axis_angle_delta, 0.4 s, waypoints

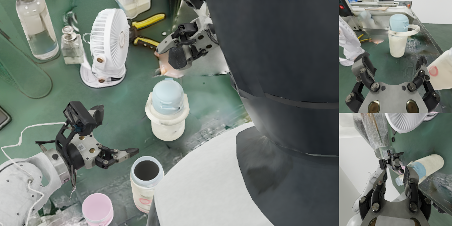R 479 -42 228, 15 86 -50, -8 -49 -87, 45. L 415 91 105, 27 -96 -12, -96 -27 2, 114. Camera -129 202 1080, 48 -20 -86, -38 -92 0

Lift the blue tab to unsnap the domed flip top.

right position: 2.5 -1.3 -3.8; rotation: 1.00 -0.03 -0.02 4.2; gripper: 4.5
left position: 0.4 -2.1 -1.0; rotation: -0.01 0.00 -1.00 3.2; gripper: 11.4
